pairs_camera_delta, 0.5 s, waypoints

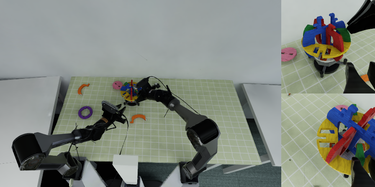R -9 -3 936, -51 -6 86, 72 -57 39, 15. L -103 77 870, 50 -46 73, 84 47 -28, 22. Camera 944, 2 -55 -83

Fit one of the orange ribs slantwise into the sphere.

R: position x=+24 y=+25 z=-16 rotation rx=-12.8 ry=-0.2 rz=+14.0 grip=-1 | L: position x=+0 y=+0 z=+0 rotation rx=+0.0 ry=+0.1 rz=+0.0 grip=+1
